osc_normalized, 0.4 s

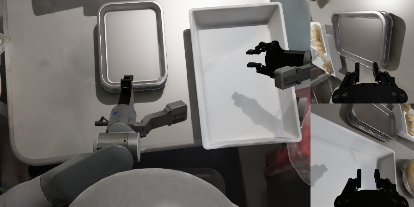R 449 -257 140, 24 80 -55, 83 13 55, 26. L 380 56 160, 67 -5 -74, -74 -2 -67, 26. Camera 118 -2 1200, 20 0 -98, -2 -100 0

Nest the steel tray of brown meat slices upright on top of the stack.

done
